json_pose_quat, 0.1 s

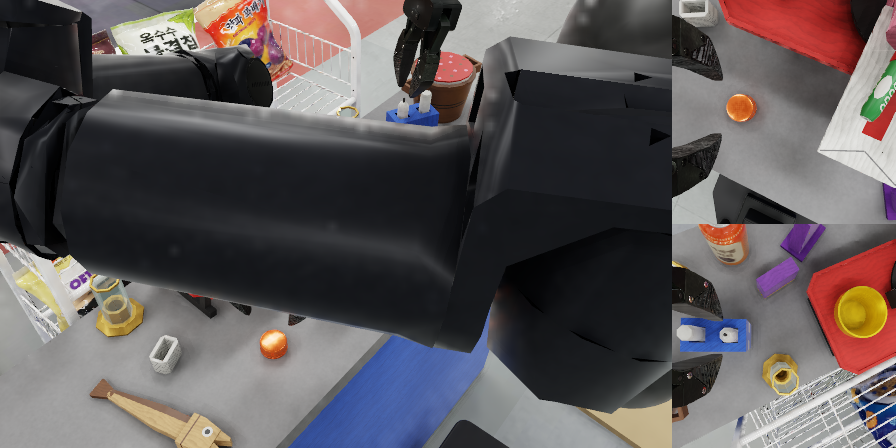R 450 -355 154, 10 19 -98, 89 -46 0, 36. L 349 111 78, 0 0 -100, -93 -37 0, 60. Camera -13 426 726, 44 -55 -71, -78 -62 0
{"right": {"position": [0.450, -0.355, 0.154], "rotation": [0.054, -0.849, -0.517, -0.091], "gripper": 0.036}, "left": {"position": [0.349, 0.111, 0.078], "rotation": [0.002, -0.827, 0.562, 0.001], "gripper": 0.060}}

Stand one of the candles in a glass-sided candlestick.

{"right": {"position": [0.451, -0.349, 0.127], "rotation": [0.056, -0.850, -0.517, -0.088]}}
